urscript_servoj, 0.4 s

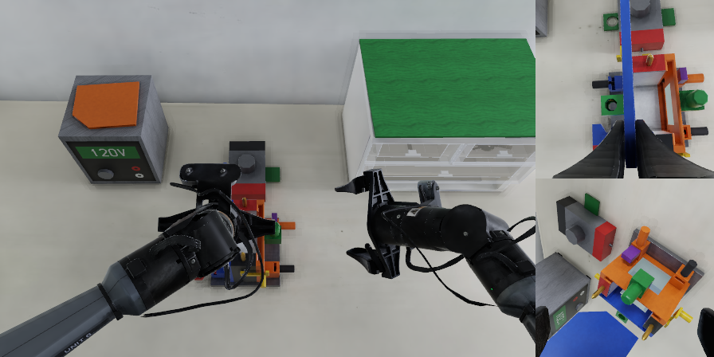R joints 13 76 -53 38 43 59, 304 -129 223, 41 52 -75, -79 -20 -58, 99. L joints -52 89 -76 27 65 -57, 292 80 242, 51 2 -86, 0 -100 -3, 6. Camera 4 4 865, 51 0 -86, 1 -100 0
servoj([0.2319, 1.3303, -0.9294, 0.6619, 0.7487, 1.0255]) # right
rq_move(0) # right
servoj([-0.9121, 1.5472, -1.3212, 0.4657, 1.1364, -1.0011]) # left
rq_move(240) # left

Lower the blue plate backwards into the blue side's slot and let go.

servoj([0.2319, 1.3320, -0.9294, 0.6619, 0.7487, 1.0255]) # right
rq_move(1) # right
servoj([-0.9044, 1.5414, -1.2803, 0.4546, 1.0946, -1.0320]) # left
rq_move(255) # left
